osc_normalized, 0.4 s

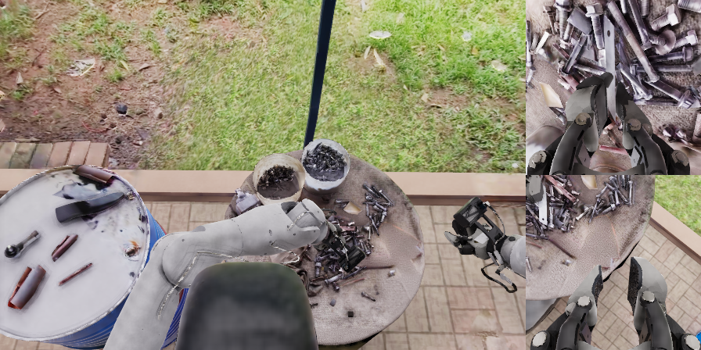R 399 -492 192, 54 45 -71, 64 -77 0, 27. L 416 -226 26, 7 -47 -88, -60 68 -42, 3. Camera 64 -34 1136, 46 2 -89, 2 -100 -1

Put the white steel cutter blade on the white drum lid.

[0.000, 0.000, 0.000, 0.000, 0.000, 0.000, 0.54, -0.002, 0.001, 0.232, 0.000, 0.000, 0.000, 1.00]
